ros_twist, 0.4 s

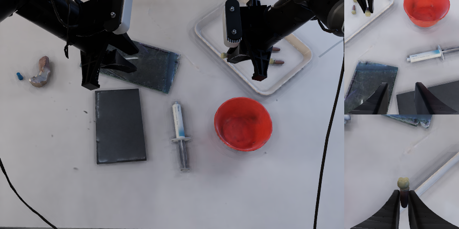R 421 -149 75, 5 38 -92, 100 1 6, 8. L 351 54 155, 2 -65 -76, -99 6 -8, 28. Camera 4 8 704, 41 -5 -91, 2 -100 6

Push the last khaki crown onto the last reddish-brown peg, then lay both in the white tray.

right_twist: {linear: {x: 0.044, y: -0.103, z: -0.039}, angular: {x: -0.46, y: -0.01, z: -0.01}}
right_gripper: {position: 0.000}
left_twist: {linear: {x: -0.006, y: 0.009, z: 0.004}, angular: {x: 0.03, y: 0.01, z: -0.01}}
left_gripper: {position: 0.028}
